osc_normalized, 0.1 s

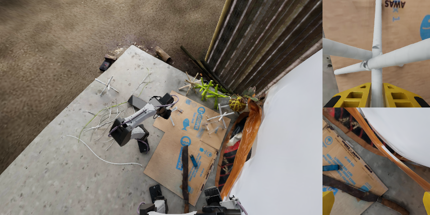R 277 -256 300, 46 2 -89, -1 -100 -2, 94. L 208 293 109, 30 2 -96, 62 -77 18, 11. Camera 59 -73 1137, 12 38 -92, 96 -29 0

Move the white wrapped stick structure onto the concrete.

[0.000, 0.000, 0.000, 0.000, 0.000, 0.000, -1.00, -0.011, -0.002, 0.074, -0.005, 0.018, 0.001, 1.00]
